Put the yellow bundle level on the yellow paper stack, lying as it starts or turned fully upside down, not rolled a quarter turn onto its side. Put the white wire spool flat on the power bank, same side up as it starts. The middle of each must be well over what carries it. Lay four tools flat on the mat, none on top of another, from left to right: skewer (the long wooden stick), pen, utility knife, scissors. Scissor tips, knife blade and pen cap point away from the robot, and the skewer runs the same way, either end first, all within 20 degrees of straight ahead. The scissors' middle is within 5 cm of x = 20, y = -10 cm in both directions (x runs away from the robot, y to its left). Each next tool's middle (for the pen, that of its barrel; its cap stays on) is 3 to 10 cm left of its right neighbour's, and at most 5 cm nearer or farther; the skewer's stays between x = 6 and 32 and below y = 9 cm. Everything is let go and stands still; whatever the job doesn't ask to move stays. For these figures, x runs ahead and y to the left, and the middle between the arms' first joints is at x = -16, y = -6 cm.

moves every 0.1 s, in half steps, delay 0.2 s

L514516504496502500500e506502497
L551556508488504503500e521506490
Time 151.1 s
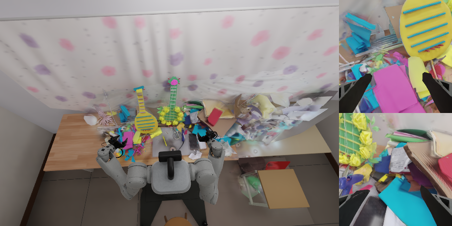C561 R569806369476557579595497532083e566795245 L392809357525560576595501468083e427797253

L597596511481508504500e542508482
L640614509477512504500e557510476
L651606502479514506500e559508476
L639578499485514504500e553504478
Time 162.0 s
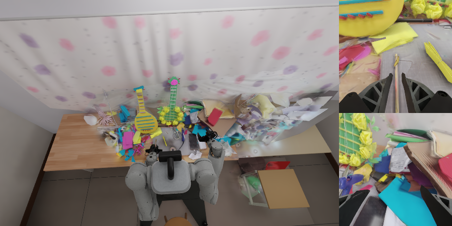C561 R569806369476557579595497532083e566795245 L461839349499566575600500501020e463783221

hold
L502500500e498500500
L498502498502502504500e492500497
L492502497501506508500e484500496
L487504494501510510500e474500495
L480502496502512514500e464500494
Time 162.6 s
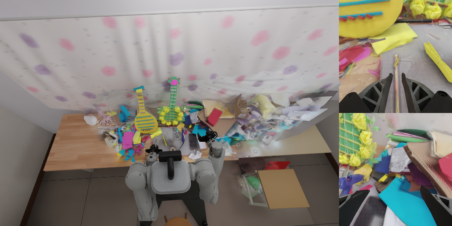C561 R569806369476557579595497532083e566795245 L461839349499565576600503499020e461783220

L476502495504514521500e457498491
L474500495504518523500e449498492
L473502493503520525500e441496491
L470498495505524529500e432492495
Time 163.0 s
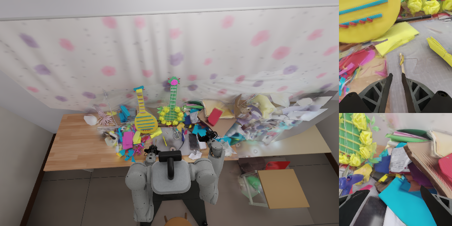C561 R569806369476557579595497532083e566795245 L457839349499563578598515489020e453783219

L472498497507528531500e426490496
L472496497506530533500e420486499
L472496497506534535500e413480503
L476494497506538535500e409476508
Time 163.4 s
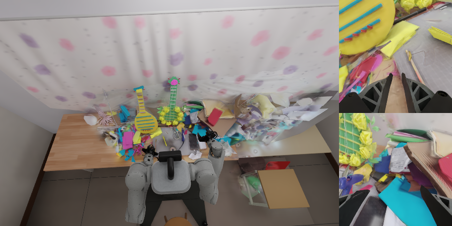C561 R569806369476557579595497532083e566795245 L451838348501559581589536472020e438781219

L478494498506542539500e404470514
L484492498506546541500e401464521
L488492497506548541500e400458527
L492494497506552541500e402452535
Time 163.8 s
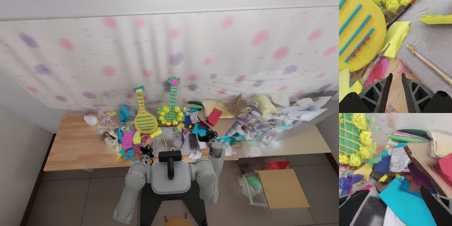C561 R569806369476557579595497532083e566795245 L448836348510556582565559452020e420775222

L497496494506556541500e403446544
L499498492505558543500e406440554
L501502488503560545500e411436563
L504504484501562544500e416430571
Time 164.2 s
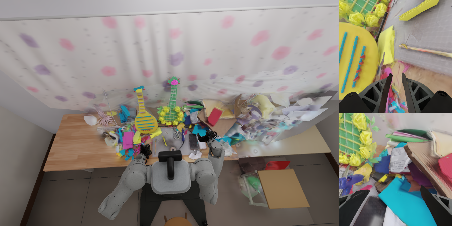C561 R569806369476557579595497532083e566795245 L448835347525557578523575438020e401765230

L504506482501566546500e425426582
L504510478501568546500e434422589
L501512476499570546500e443420596
L497516472497572548500e456418604
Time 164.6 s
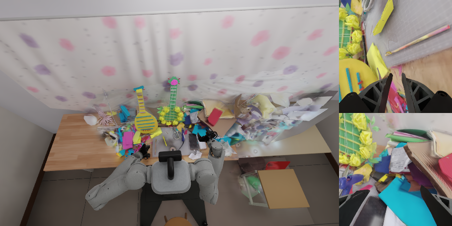C561 R569806369476557579595497532083e566795245 L449836344539567564469575441020e386751246

L491516473499572548500e468416611
L487516472497572548500e481418615
L481518474497574550500e497418622
L483522468495574548500e510418632
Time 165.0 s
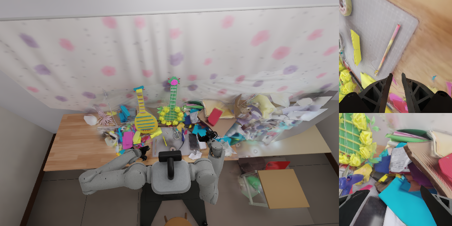C561 R569806369476557579595497532083e566795245 L447838339540581542422554469020e379735267

L468512484497574550500e525420623
L468506497499576550500e539430619
L468504500499576550500e554436617
L469502507499574548500e566440614
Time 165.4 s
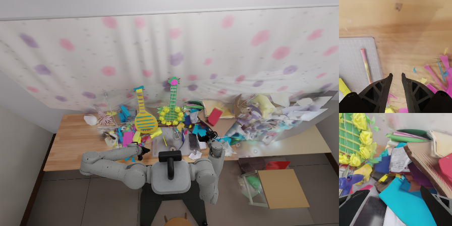C561 R569806369476557579595497532083e566795245 L443842334526594520404523516020e383720290

L474498517501574546500e577448607
L479494522503574547500e586456600
L487492529503572545500e595462591
L496490534503572543500e603468584
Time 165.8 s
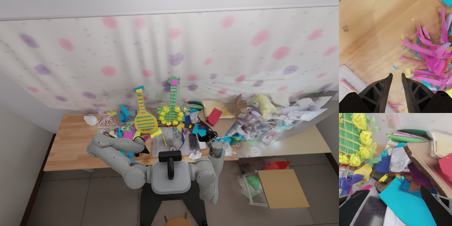C561 R569806369476557579595497532083e566795245 L436842336500599514423491563020e398710312

L508488541504572541500e609476574
L519486544506570539500e612482563
L529486545508570537500e613488553
L540488541506568533500e614494543
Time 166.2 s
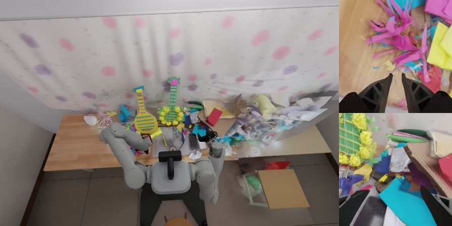C561 R569806369476557579595497532083e566795245 L437839344479595522469472591020e418704326

L552490536507566531500e613498535
L561490535509564529500e612504524
L569494528507562525500e609508516
L574496522508558521500e604510509
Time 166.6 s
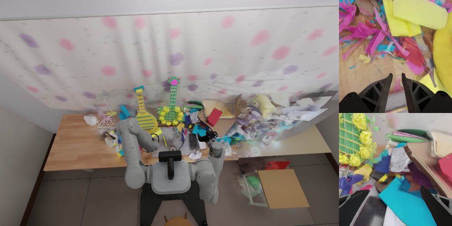C561 R569806369476557579595497532083e566795245 L446836353472588539521466592020e440703334

L577498514508556519500e598512503
L580500507506554517500e591514496
L578502501506550515500e585516491
L575504496507546513500e578518488
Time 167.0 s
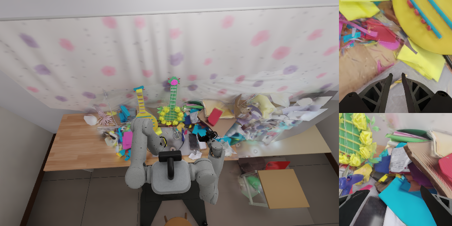C561 R569806369476557579595497532083e566795245 L460835356479581554559467573020e460705335

L572506488505542511500e570518488
L568506485505538509500e562516485
L562506485503534508500e554516484
L554506484503530506500e546514485
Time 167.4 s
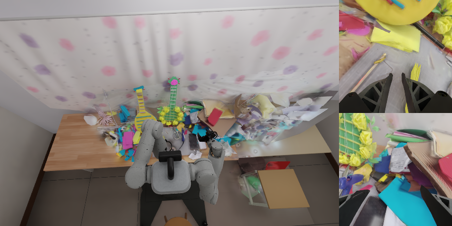C561 R569806369476557579595497532083e566795245 L474836355490577563581470551020e474708333

L544506485504524504500e538512486
L534506484502518502500e527510489
L528504487500514502500e519506492
L515502492500508502500e511502495
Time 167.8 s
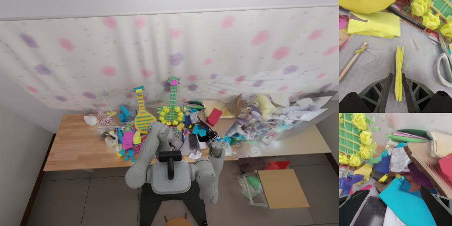C561 R569806369476557579595497532083e566795245 L483837352498576565589472535020e481710330

L506500497e504502498
hold
hold
hold
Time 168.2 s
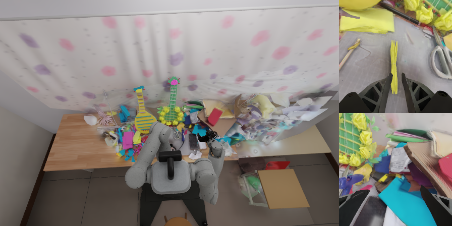C561 R569806369476557579595497532083e566795245 L485837352500576565591473532020e483711329

hold
L502508500500502498506
L500516500500502498506
L496518500
L498516500e482520514
L500514502e482518514
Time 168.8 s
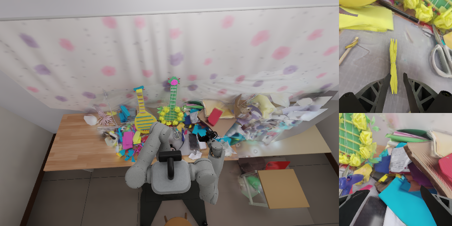C561 R569806369476557579595497532083e566795245 L485839352501576565591472531025e483713330

L496514502498500500500
L496512504
L498510504
L500510502
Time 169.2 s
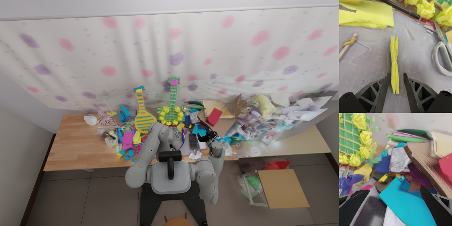C561 R569806369476557579595497532083e566795245 L485841352501576565591472530025e481716332

L500510502
L498510504e491512507
L499510506e489510507
L497508508
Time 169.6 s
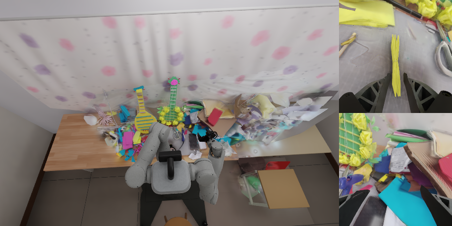C561 R569806369476557579595497532083e566795245 L485843353502576565591472530025e481718332

L497508508
L497508506
L497508506
L499508506
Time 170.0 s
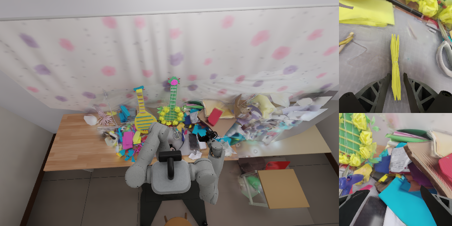C561 R569806369476557579595497532083e566795245 L485845354501576565591472530025e481719333

L500504504
hold
hold
hold
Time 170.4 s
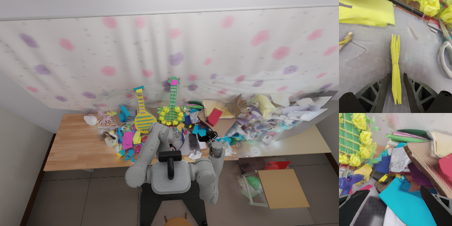C561 R569806369476557579595497532083e566795245 L485846355501576565591472530025e481720333

L498500500500500500475
L498500500500500500475
L498500500500500500488
L498500498500500500494
L498500498500500500494
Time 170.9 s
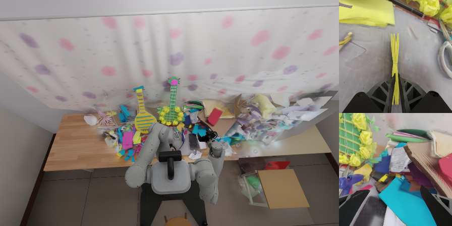C561 R569806369476557579595497532083e566795245 L485846355502576565591472530007e481720333

L498502498500500500494
L498490500
L498476500500502502494
L500478502
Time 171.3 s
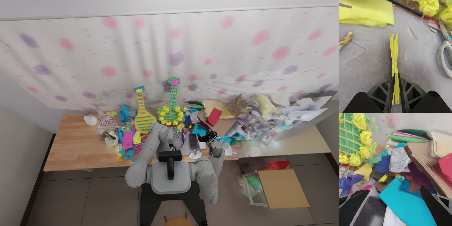C561 R569806369476557579595497532083e566795245 L485845355502576565591472530007e481719333

L497484508502512502494
L493486509502522504494e494486499
L484488516503530508494e494488499
L478492520503534508494
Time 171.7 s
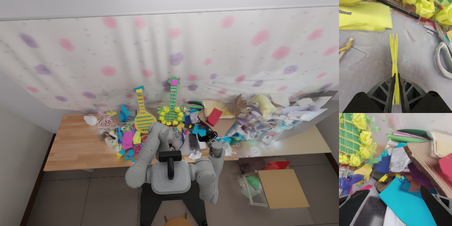C561 R569806369476557579595497532083e566795245 L485842355506576565594474522007e481716332

L474496519503536510494
L476496519505538511494
L478496518505538511494e489502505
L476498515503536510494e485502508
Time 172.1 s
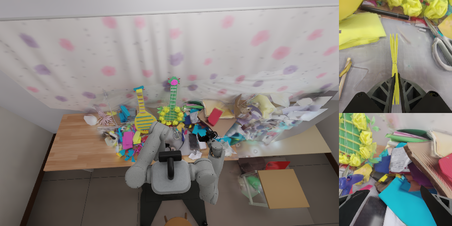C561 R569806369476557579595497532083e566795245 L481841359518575563598480496007e481715331

L474498519503534510494
L478496522505536511494
L480498518503538510494e491506505
L480498518503538508494e489508507
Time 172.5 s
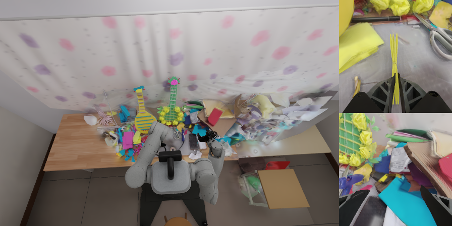C561 R569806369476557579595497532083e566795245 L476840362529576558594487469007e480716332

L475496523505536509494
L476498519503538510494
L480498518503536510494
L478498522503534508494
